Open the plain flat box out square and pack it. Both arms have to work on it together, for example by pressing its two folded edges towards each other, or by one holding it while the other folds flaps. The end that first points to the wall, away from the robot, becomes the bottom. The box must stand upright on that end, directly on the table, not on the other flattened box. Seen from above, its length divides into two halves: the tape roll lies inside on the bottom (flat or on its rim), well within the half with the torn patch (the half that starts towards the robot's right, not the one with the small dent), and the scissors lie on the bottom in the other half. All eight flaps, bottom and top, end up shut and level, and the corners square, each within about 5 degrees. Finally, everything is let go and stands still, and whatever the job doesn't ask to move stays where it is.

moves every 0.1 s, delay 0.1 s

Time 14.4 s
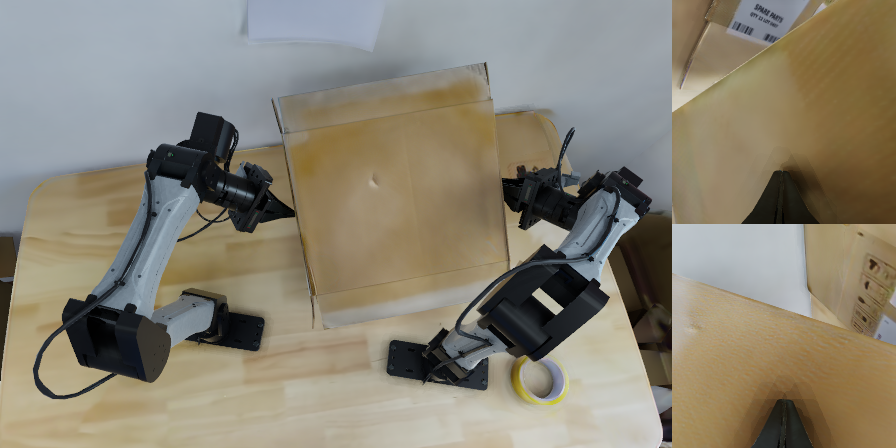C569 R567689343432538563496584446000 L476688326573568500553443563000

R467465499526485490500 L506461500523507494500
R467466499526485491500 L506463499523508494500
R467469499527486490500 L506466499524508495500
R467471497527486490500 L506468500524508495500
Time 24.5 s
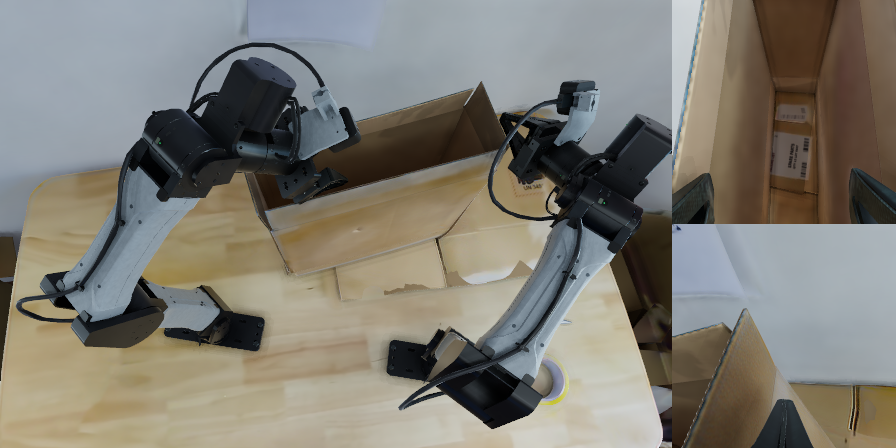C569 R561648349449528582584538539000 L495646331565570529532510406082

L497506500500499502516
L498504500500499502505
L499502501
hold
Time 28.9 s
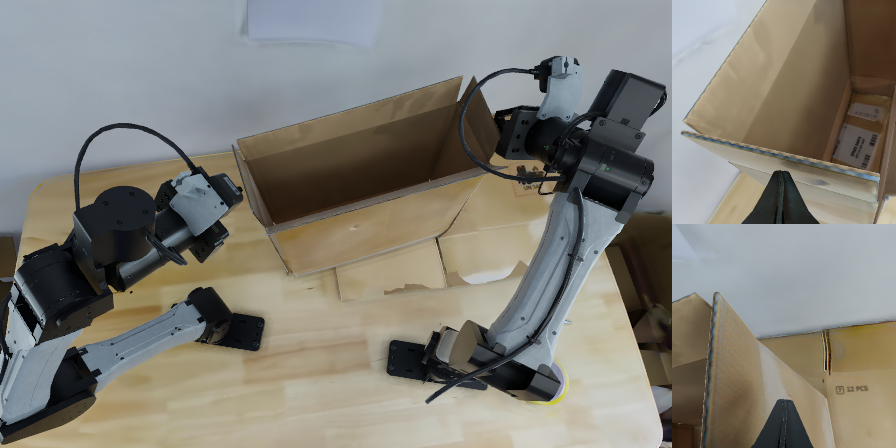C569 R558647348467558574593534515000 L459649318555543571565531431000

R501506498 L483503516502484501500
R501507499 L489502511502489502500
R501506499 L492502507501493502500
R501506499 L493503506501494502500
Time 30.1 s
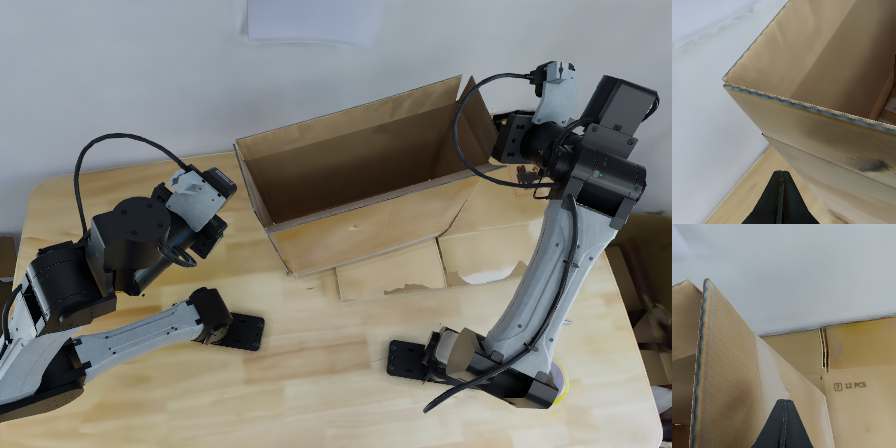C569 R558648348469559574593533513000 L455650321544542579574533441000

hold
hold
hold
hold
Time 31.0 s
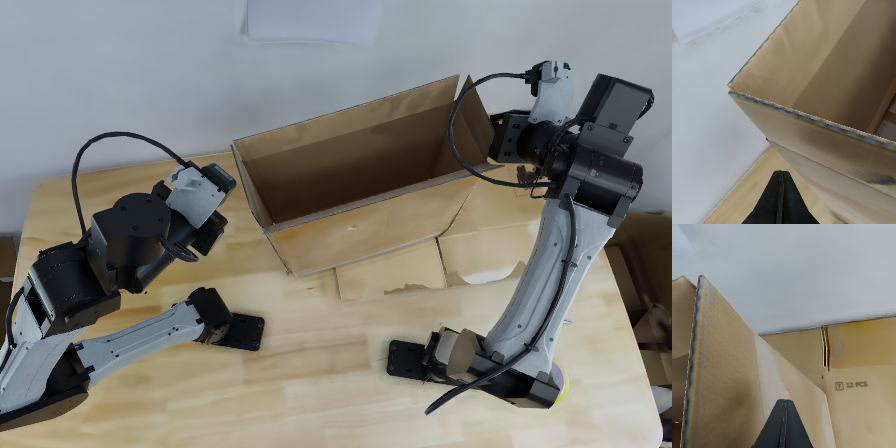C569 R554649347468562571594532515000 L453648324539540583579531448000

R480496501492502489500 L540506499499530503500
R486502501492502484500 L545511499499533503500
R489508500492501480500 L543515498500534502500
R493514500490502475500 L537521497500529501500
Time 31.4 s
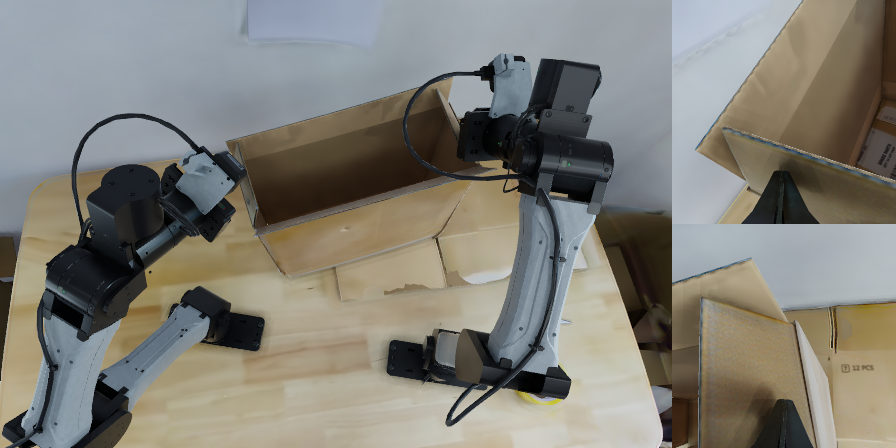C569 R545650346474572564597519517000 L462649327554542572565533432000

R497517500488503472500 L533523496500525501500
R503515502489507472500 L525523495499518500500
R509512505492511472500 L517522496499512500500
R513505505497511479500 L511516496499508500500
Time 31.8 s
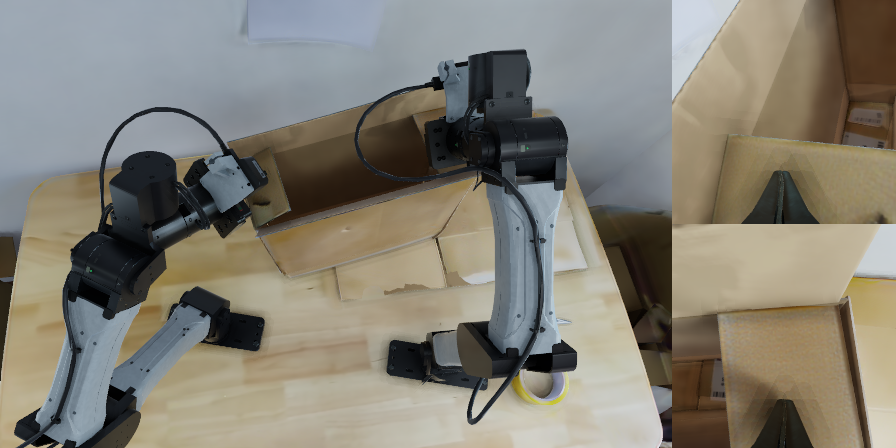C569 R539655344493584553598496519000 L468654329565543563554533422000

R515500505500509487500 L508510494500506500500
R514497504501507492500 L506505494501505500500
R510497503500505495500 L504505496501504500500
R506498503500503497500 L503506497501503500500
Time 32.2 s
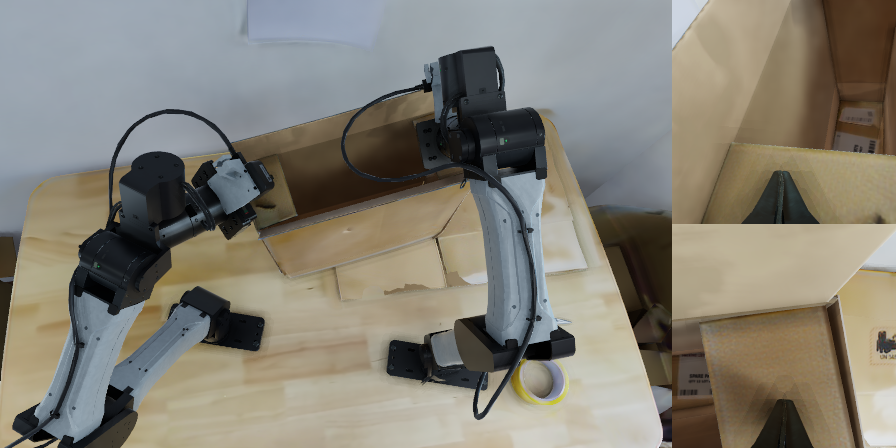C569 R542656345505585553598486513000 L470655328567543561552532421000

R505498503500502498500 L502506498501503500500
R503498502 L502504497
R502498501 L502502498
L501501498
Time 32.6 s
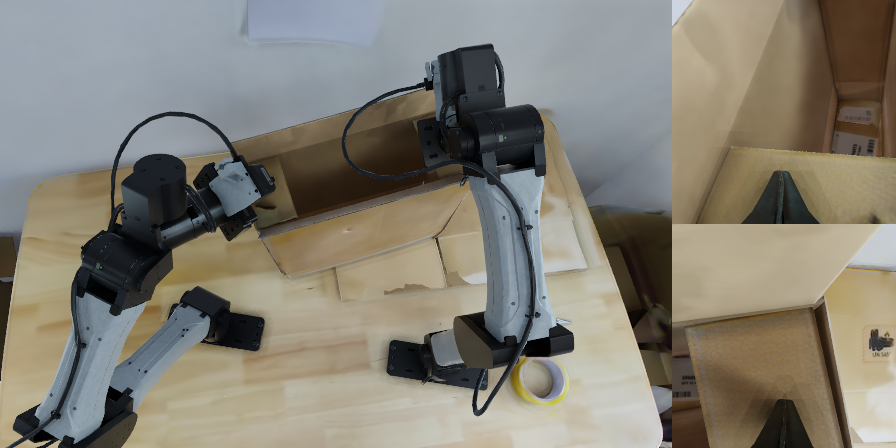C569 R543655346507585553598485512000 L470656327568543560550533420000

hold
hold
hold
hold
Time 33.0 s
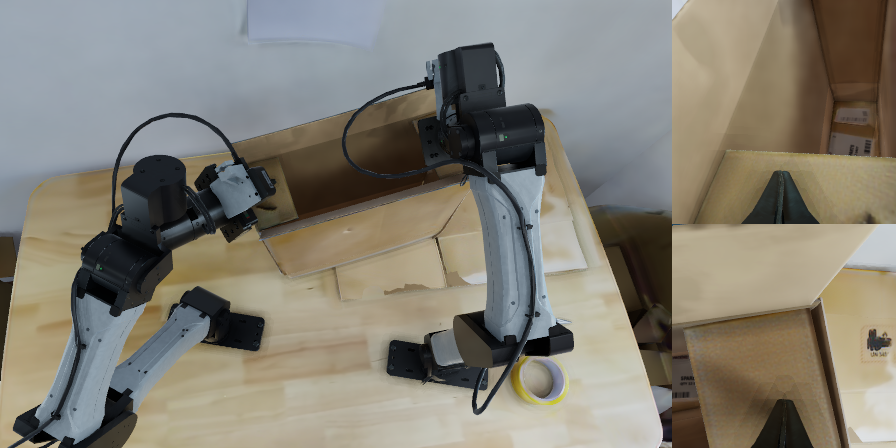C569 R543655346507584553598484512000 L471656327569542559549533419000

hold
R499489500510495507500 L500488501491493494500
R499477499520490514500 L500476501483487488500
R498461494523489518500 L499450502480486484500
R494451488522489518500 L498430503481486482500
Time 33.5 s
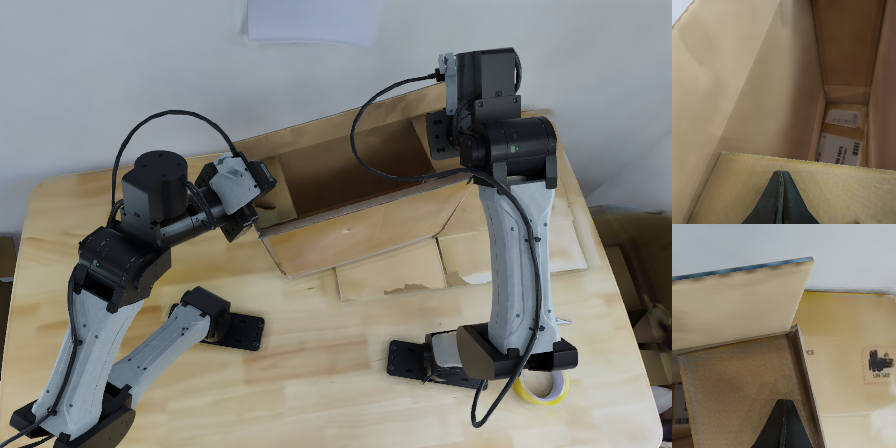C569 R546648347499574567599492510000 L471652326568546557555519419000

R488459493517490515500 L498433503482490481500
R488466497513491512500 L500447503482493481500
R484480476510490508500 L511470518476498480500
R481488456511489506500 L522482533472501478500
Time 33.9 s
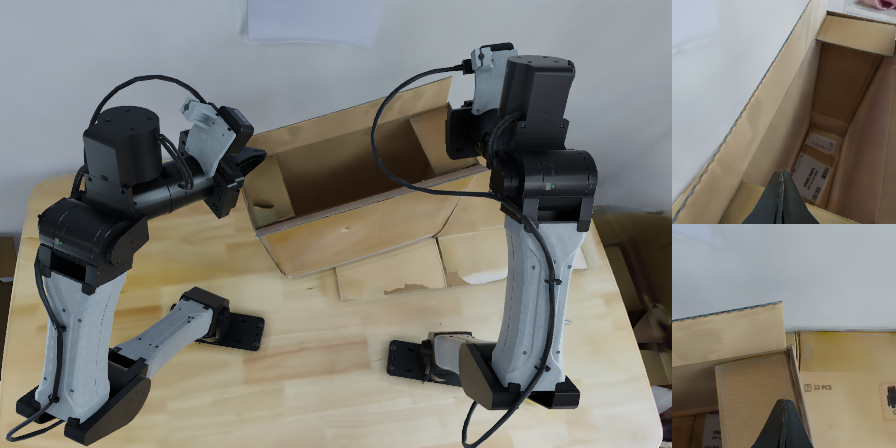C569 R544638346486563577599503515000 L470635329570545556564494424000

R476496430512487505500 L534493552464503477500
R471502416513485505500 L541496563459504476500
R469507421511485504500 L543494560457503478500
R470511431508487503500 L543494554455502480500
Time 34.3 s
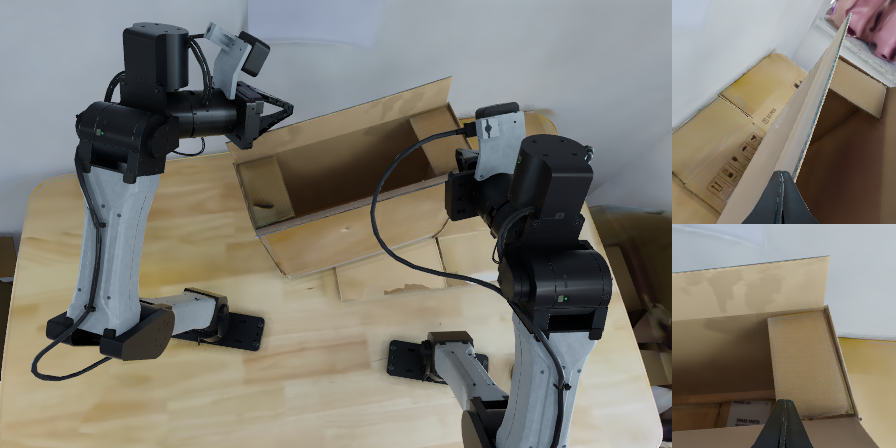C569 R537636319473549583596503529000 L482639352580550533557451435000

R477517460504492503500 L537492527457501482500
R493523488501502502500 L534494508459501483500
R499528509499508500500 L532508492459502485500
R494529513500505500500 L534519486459504486500
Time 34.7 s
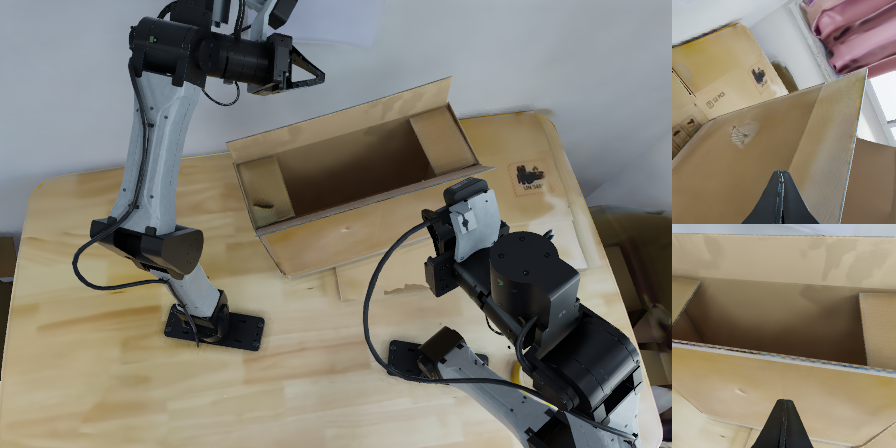C569 R526641307458545579589504545000 L492641361588546512547420464000

R487535513500498500500 L534539484458505487500
R479539511500490500500 L533550483458505488500
R483530505499489499500 L522532481469504491500
R486520498499489498500 L511505481480502495500
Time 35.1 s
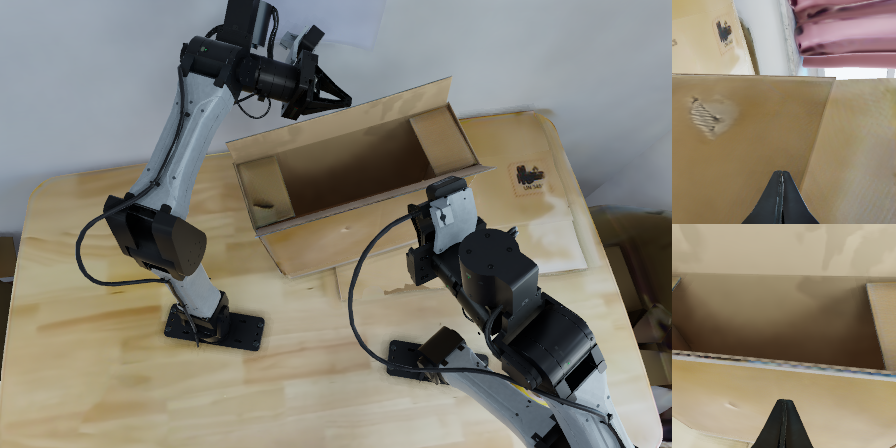C569 R523651313458544579589505545000 L502660360593537492537407497000

R490509495500492499500 L504485485492502496500
R493506496501494499500 L503483488498502496500
R495506498500496499500 L503486490500502497500
R495506498500496499500 L503487491
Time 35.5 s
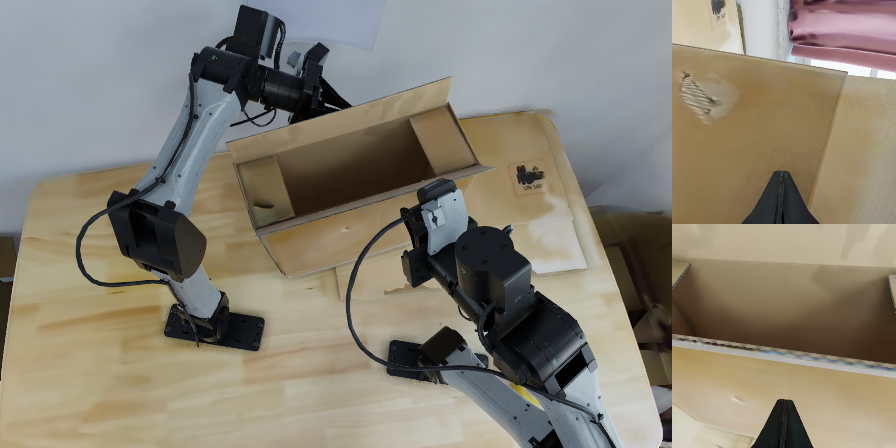C569 R522652312455544577587505548000 L503659358594534489534406504000

R496505498500497499500 L502489493
R498503499 L501493496
L501495499
L500496500
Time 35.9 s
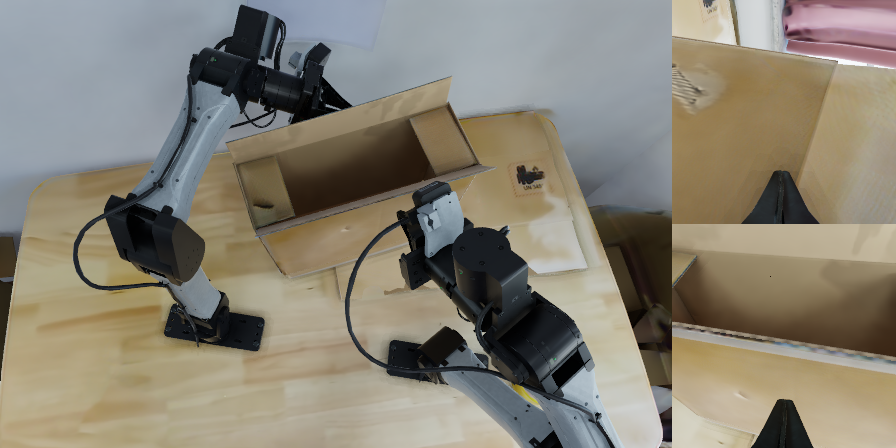C569 R521653312453545576586504551000 L503657356594532488533406503000

L500496500
L500498500
hold
hold
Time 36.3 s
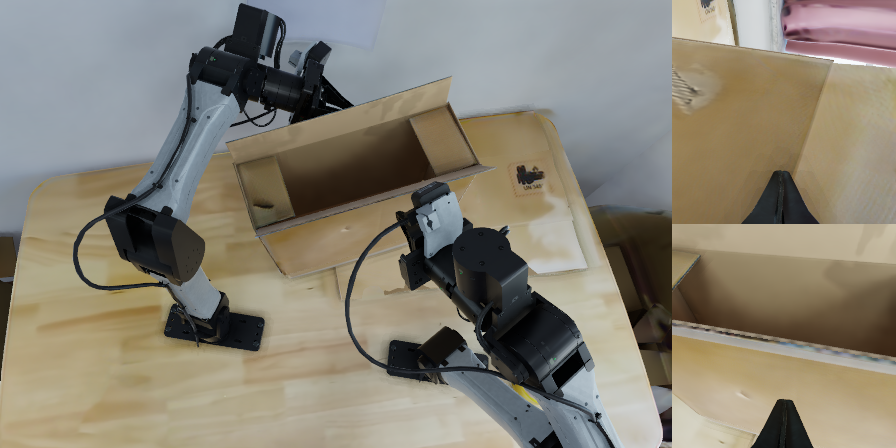C569 R521653312453545576586504551000 L504656356594532489533405503000

hold
R496497504 L500503494497500499500
R491493508 L500506488494500498500
R489489515 L500508487491501497500
R490484522 L500511490488501498500
R492480528 L501512497489501499500
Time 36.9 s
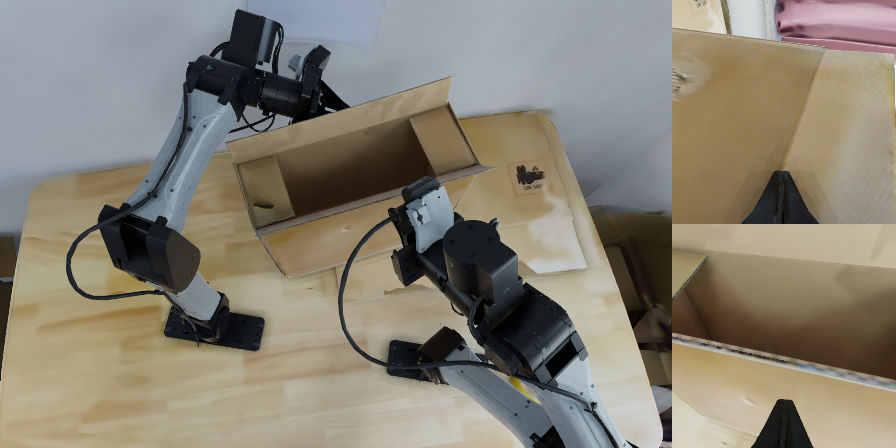C569 R517652315452547574585504552000 L504655353595529487529405505000

R493479531 L501512499491501499500
R492488531 L500511500493501500500
R490495532502498501500 L500511500494501500500
R491506528 L500511500494501500500
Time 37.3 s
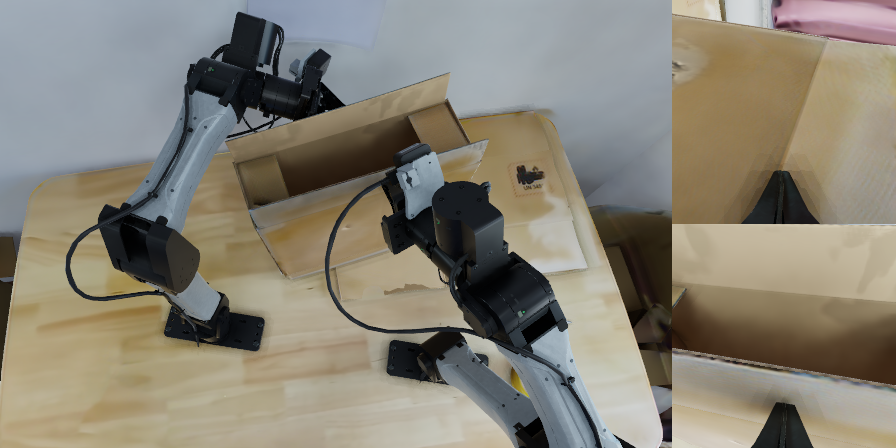C569 R515649326454545577587504550000 L504655353595528486529405508000

R493518524 L500511501495501500500
R495525516498498499500 L500511501495500500500
R497525511497499498500 L500509502496500501500
R498517505496499498500 L500506503
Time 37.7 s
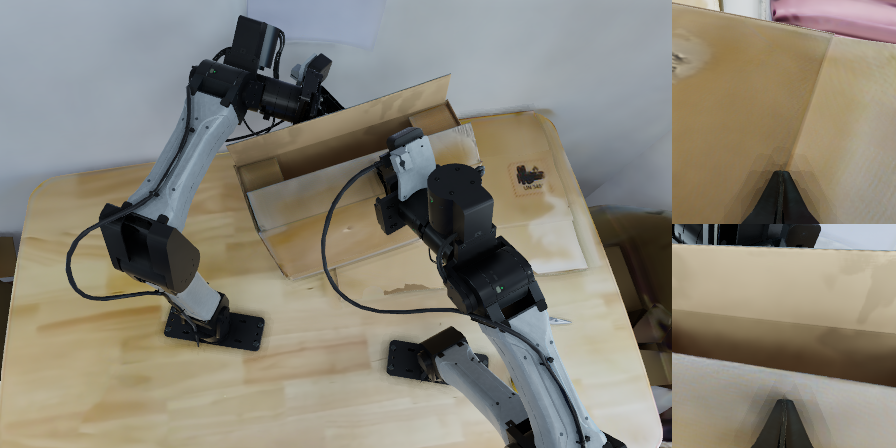C569 R513653332452542577586504551000 L504657352595526484528405512000

R500511502497500499500 L500503504
R503501488 L499500507505500500500
R507495473 L498496508509501499500
R511502463497501499500 L497482510518504497500
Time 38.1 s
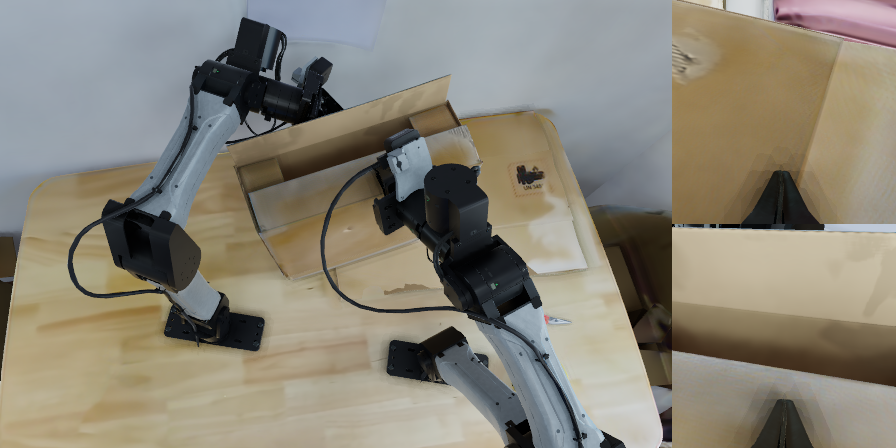C569 R513656329452546575585504552000 L504659352595527483529405513000

R513503458 L495468513527506495500
R511511479501503501500 L496462510531506493500
R509523500499505500500 L497464505530506493500
R504524513497505499500 L500474491523505498500
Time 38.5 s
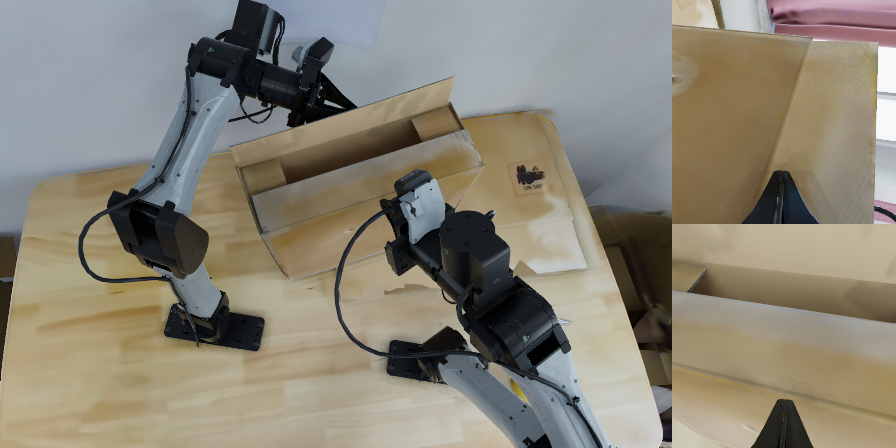C569 R515657318449542575583504555000 L503650354595527482526404493000

R503516510497504499500 L503482483518503501500
R502504505 L505494476514497513500
R502502503 L507498467512492524500
R502502503 L505506468511486528500
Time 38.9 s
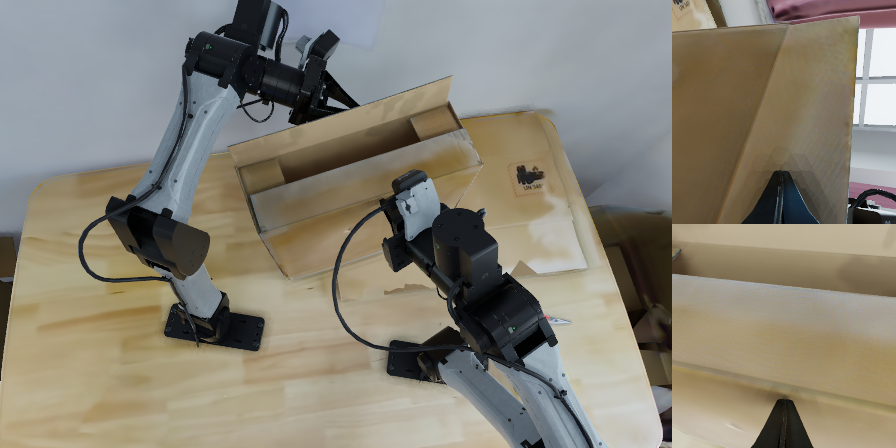C569 R516660320451544575585504553000 L505649349591537484535408483000

R502502503 L503512474510483526500
R502502503 L499515485507485518500
R501501503 L496520495503488512500
R500501503 L495517503501491508500
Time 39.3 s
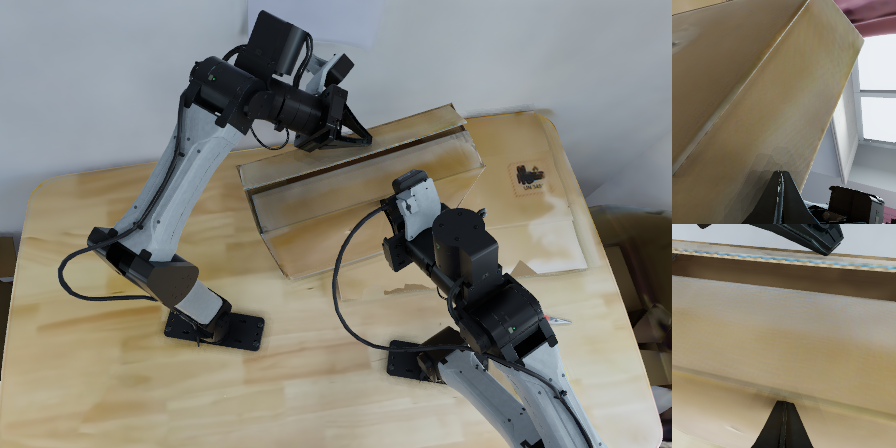C569 R516660320451544575585504553000 L508651340584554495552417480000

R500501502 L496512504501493506500
L496504504503495504500
L496501502504496503500
L496501502504497503500
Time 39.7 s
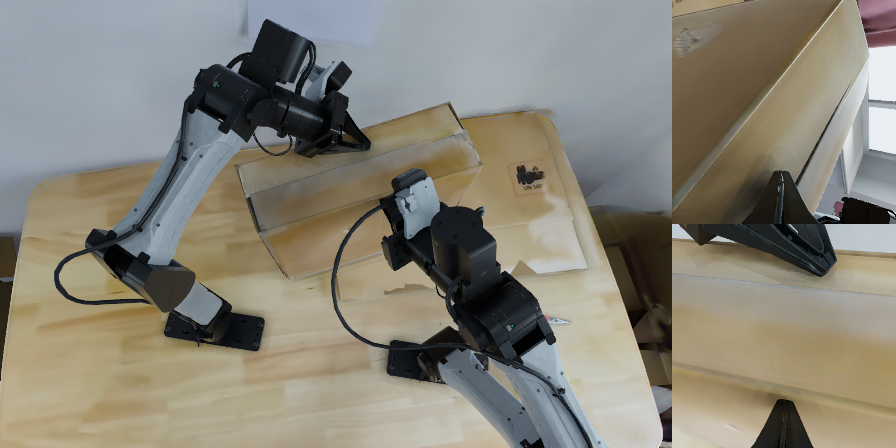C569 R516661320451545575585504552000 L507654340582556497555418484000

L497500501504497502500
L497500501503498502500
L498500500
hold
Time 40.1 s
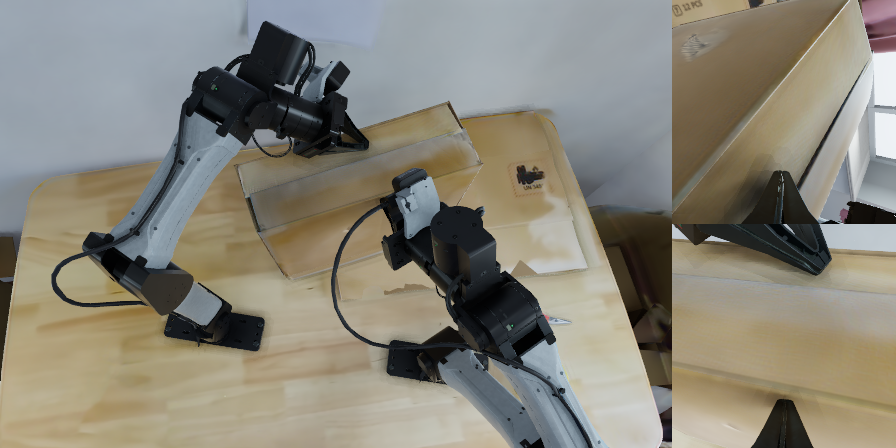C569 R516661321452545575585504552000 L507654341581558500557420483000

hold
hold
hold
hold
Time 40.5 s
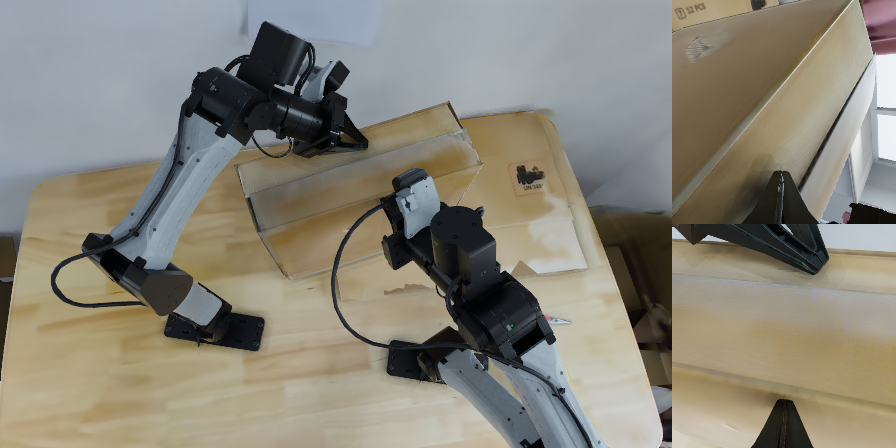C569 R516661321452545575586504552000 L507654341581559501558420482000

R508503495500504500500 L492492499514499508500
R517505489500509500500 L484484499528498517500
R527509487500512500500 L473479500541499523500
R533512488500514500500 L465478505549501524500
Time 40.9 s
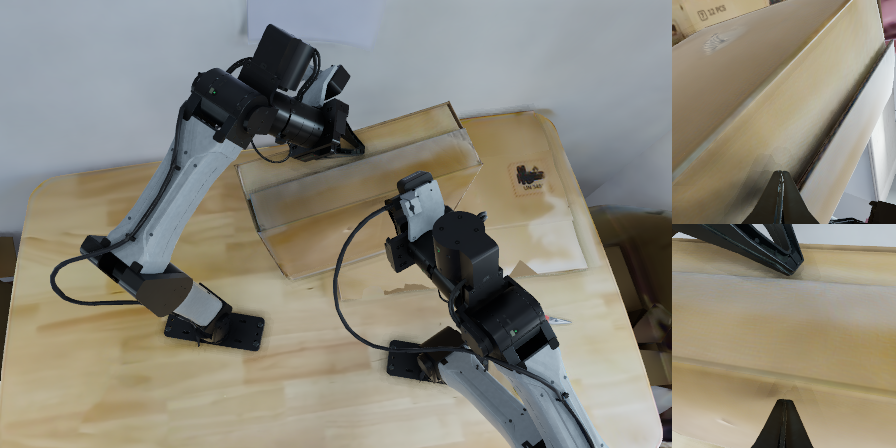C569 R520661318457544579588504546000 L504653338572569510568433471000

R543515494500515500500 L445486505551503527500
R553516499499516500500 L429492504550505529500
R557517504499512500500 L409501499549508532500
R548517506499502499500 L398505495547510535500
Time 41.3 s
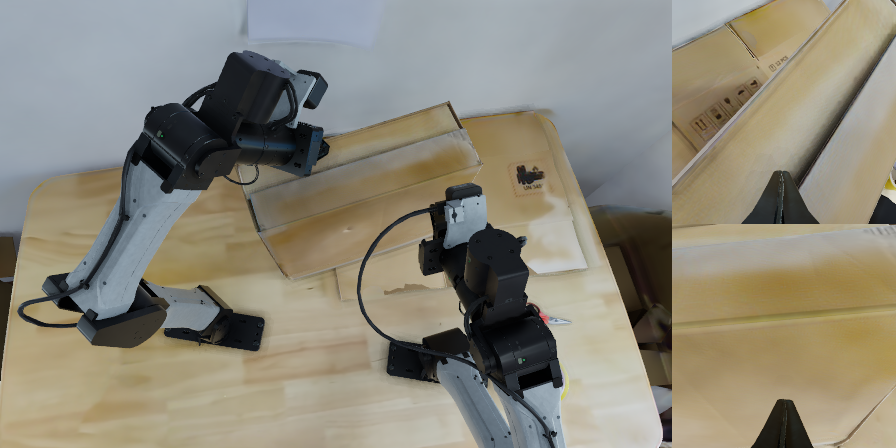C569 R544665319486544588599505513000 L484649334556571543578473444000

R533517512500491500500 L401508490545512537500
R522516521502483500500 L412509485542515538500
R510520530503476500500 L440515480536521539500
R504521534504473500500 L466517474531528538500
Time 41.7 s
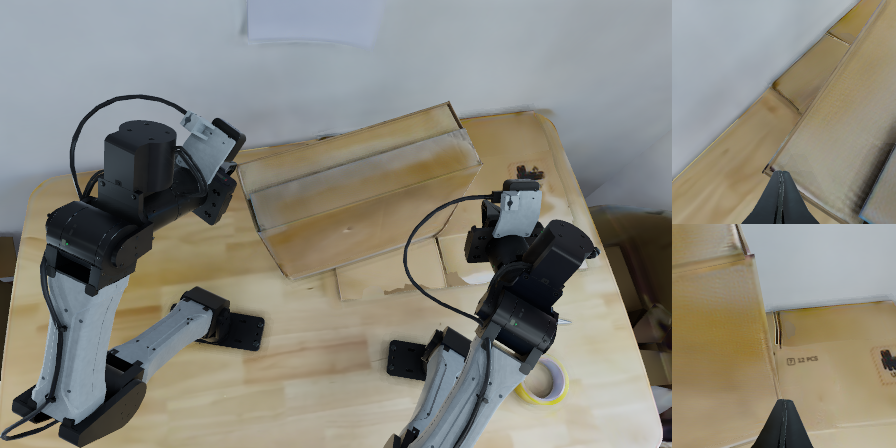C569 R561671326489547588599505509000 L450651327533561572577527442000

R496528538505468501500 L495536472524536538500
R494533541506466501500 L510550470521542537500
R489534534508464504500 L516557477520542536500
R486529526510463505500 L512557488520538536500
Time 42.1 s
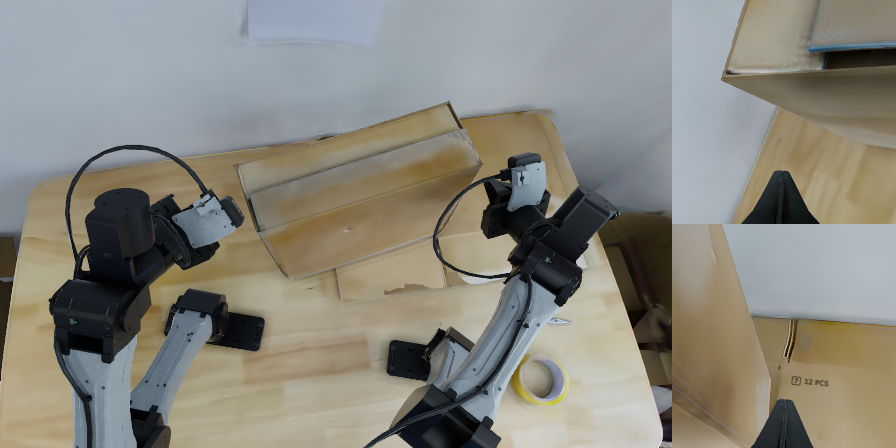C569 R564683342464546581593509536000 L449666318538557573537563432000

R480522519513463508500 L510557499521533534500
R478512518517464509500 L507558505521528532500
R475500516518463511500 L505558512521525528500
R473494515518462512500 L504557517521524524500
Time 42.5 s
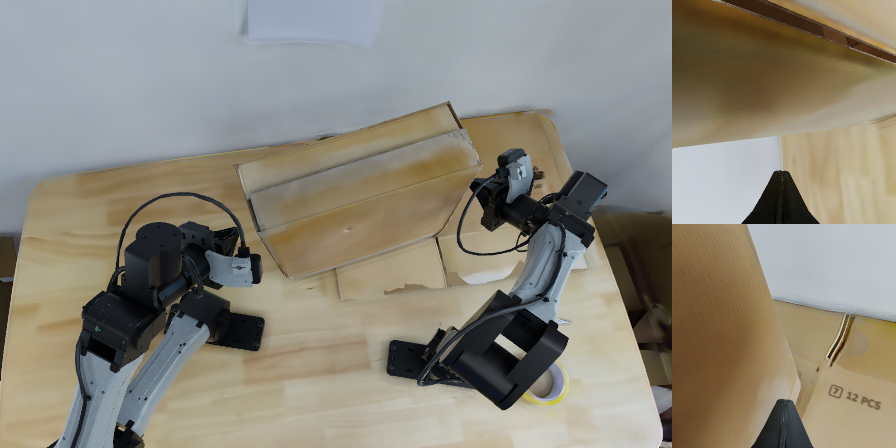C569 R559697347432539563573527563000 L453686319543555572494581442000

R481486513523472505500 L507536511514521516500
R493483514529485497500 L517513500510523509500
R497479509526494495500 L519495496508519502500
R497480506517497498500 L512496497504511500500
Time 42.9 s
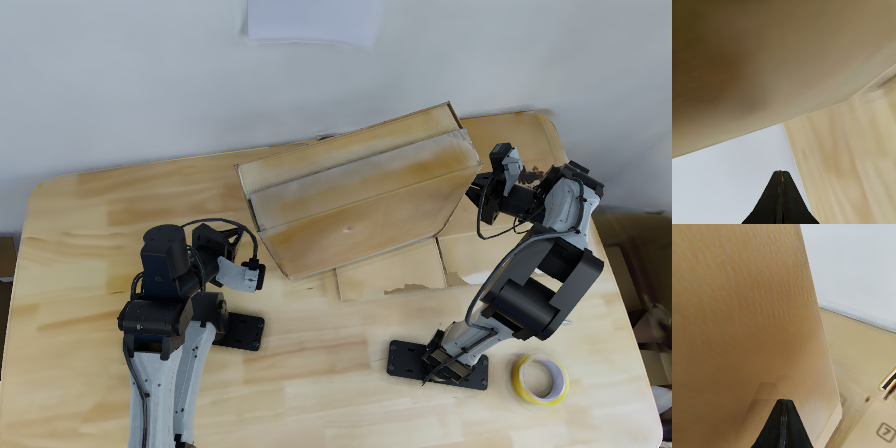C569 R555698350418529549556523579000 L452696322543554572475584452000

R497483505511498500500 L509498498502508499500
R497484505509499501500 L506499499501505499500
R497487503506499502500 L504499500500503499500
R498491501504500502500 L502499501
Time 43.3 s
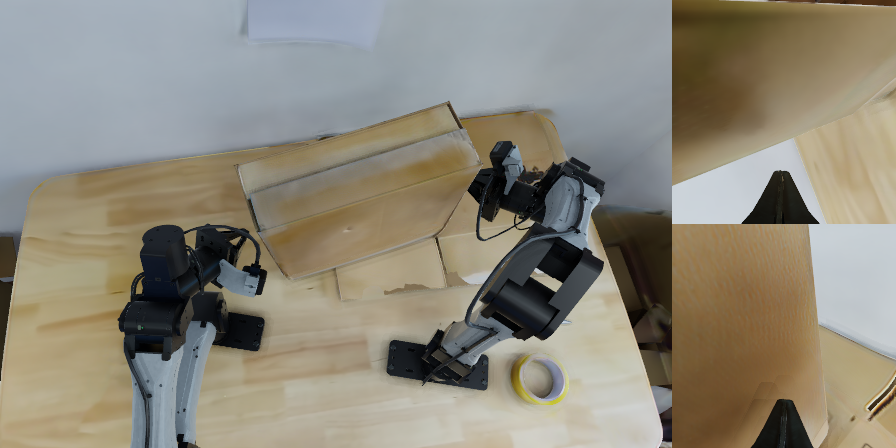C569 R554695351417526550555516582000 L454695322548553570472585455000

R499494501
R500497500
hold
hold
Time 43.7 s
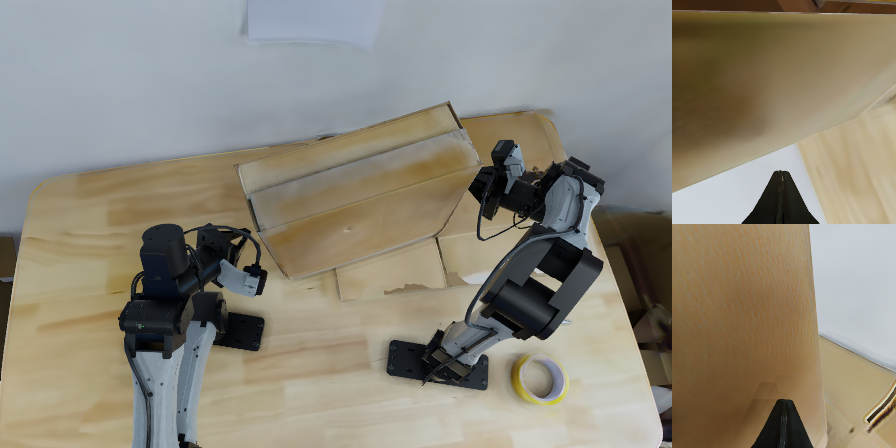C569 R554694351417523551555516582000 L455695322549553570472585455000

hold
hold
hold
hold
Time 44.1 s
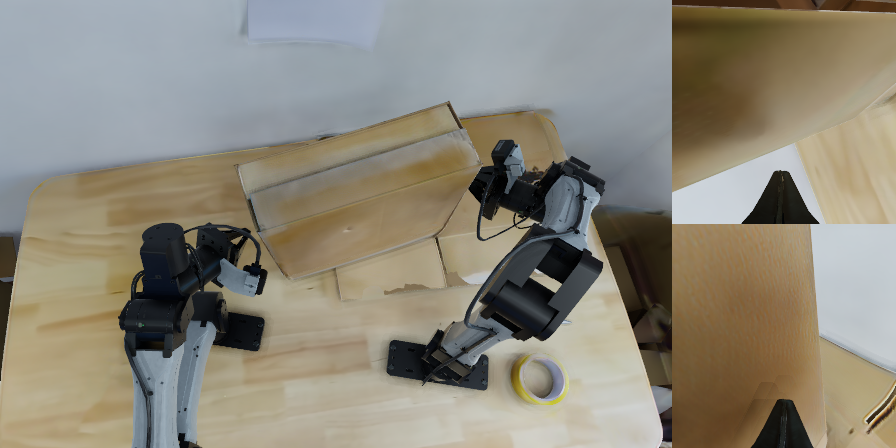C569 R554694351417523551555515582000 L455695322548553570472585455000

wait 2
R494501499 L511499500
R487500498 L523498500
R480501494496500502500 L521501503498493499500
R478505491492500505500 L505506515496479500500
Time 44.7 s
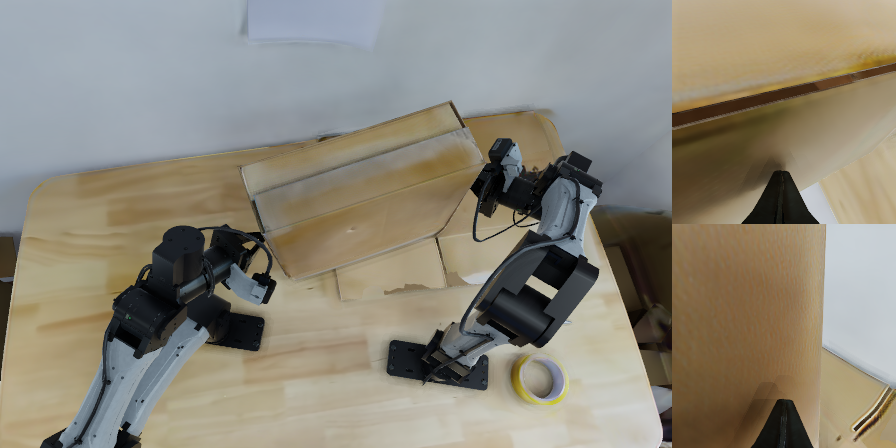C569 R553691353419524553556503583000 L465693318560552561464585463000

R479508489489500507500 L496504520498478499500
R480510489488498508500 L498502513499486497500
R481513490488497508500 L500502506498493497500
R482514492490496507500 L505503500498499497500
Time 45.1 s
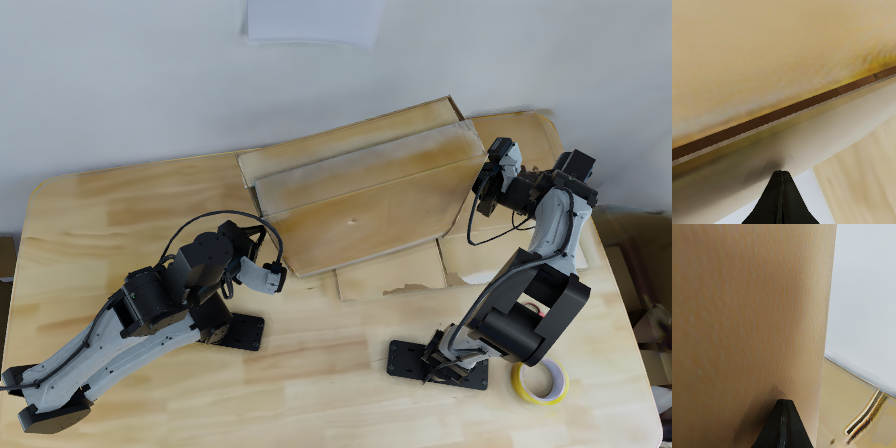C569 R553690352420524555558506581000 L462693323545553572471585456000

R484508491492497505500 L506496500498502494500
R484502490493497505500 L506490502498503492500
R486492485494498504500 L507477507498506488500
R489481482496499502500 L510466509499511486500
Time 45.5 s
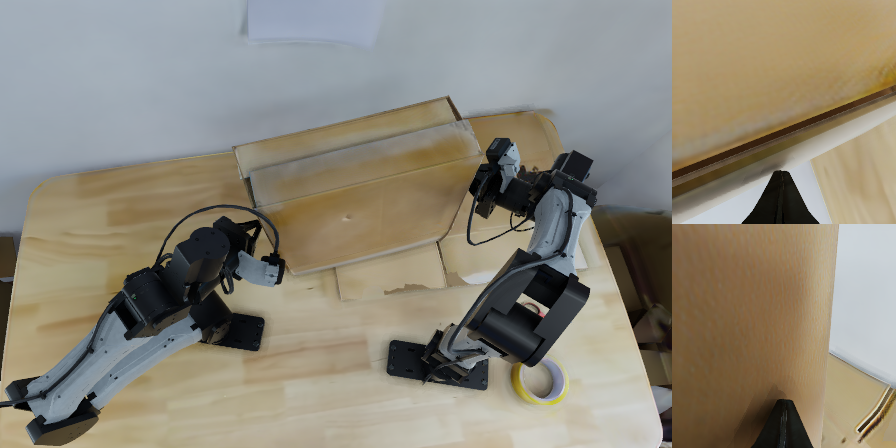C569 R551690350419525554557512581000 L459693327540552575479585452000

R492476480500500500500 L515457512500517481500
R497475481505502496500 L522452512502522476500
R497483479506503495500 L527459513503525472500
R495491477505503495500 L528465514503525470500
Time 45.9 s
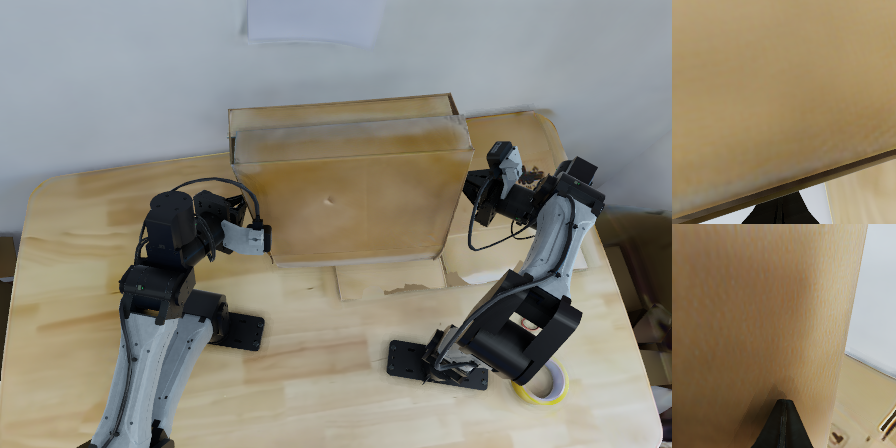C569 R549681343421526556559510580000 L454685338546546576496586450000

R492501474502503497500 L528472513501523470500
R489509473500502498500 L528481513497521470500
R488510481493503503500 L528489499488516471500
R489508489488503508500 L527495486480513472500
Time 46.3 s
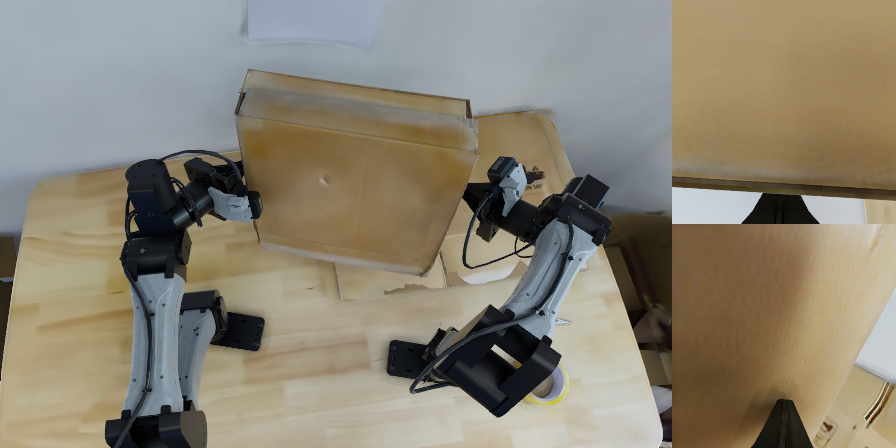C569 R549680336426529561564503576000 L455680350559533574512587452000

R489507493482503514500 L527493479479510474500
R490507495479504518500 L526489478479510475500
R490506496479504519500 L526486479480509475500
R488504495478504520500 L525480481482509475500
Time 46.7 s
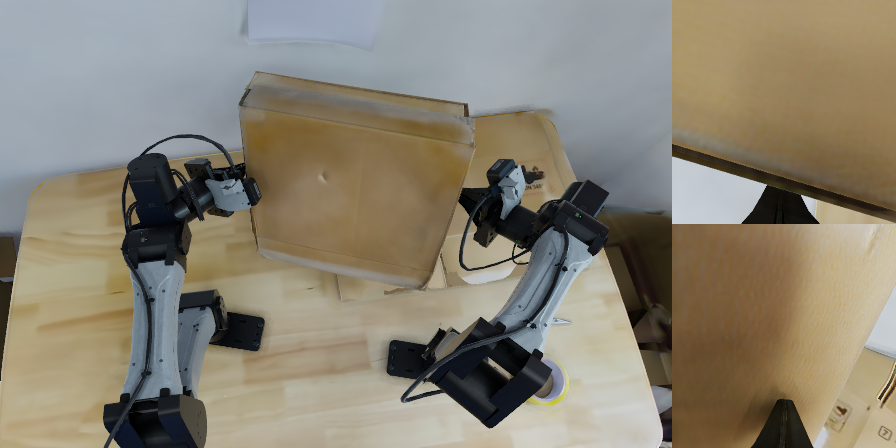C569 R549681335428532561568518571000 L455684350560538570531570436000

R487503495478504520500 L524476482483508475500
R487502495478504520500 L524475482482508475500
R486501496479504520500 L523475482482507475500
R486500496479505519500 L523475482483506476500
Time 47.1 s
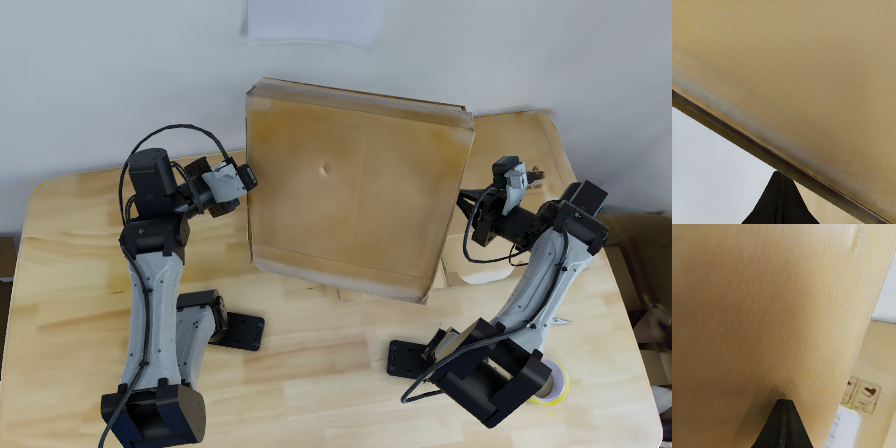C569 R548682333428534560569541560000 L455686350561542567547548426000

R485501495479505519500 L523475483483506476500
R485502495479505519500 L523477483483505476500
R484504496480505520500 L522479483483505476500
R484505496480505521500 L522480483483505476500
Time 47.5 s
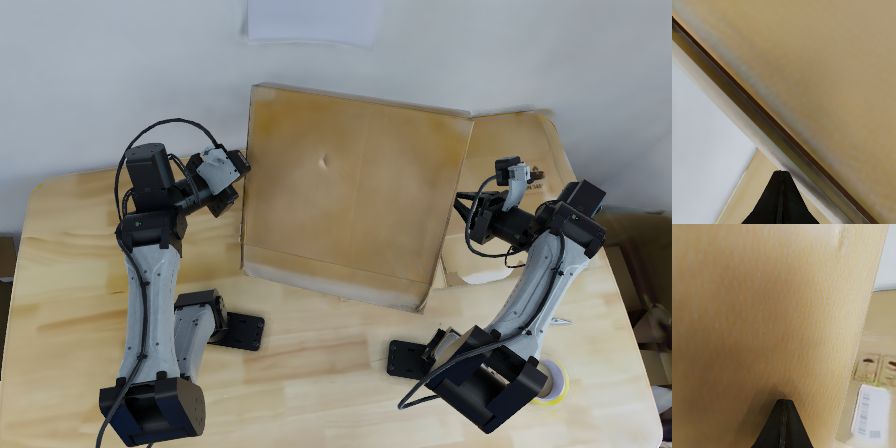C569 R547682332429537560568558545000 L454686349561545565561525425000

R484506495479505522500 L522480484483505476500
R484507495479505522500 L524480484483505475500
R484507496479505521500 L524480484483505475500
R484507495479505521500 L523480484482504475500
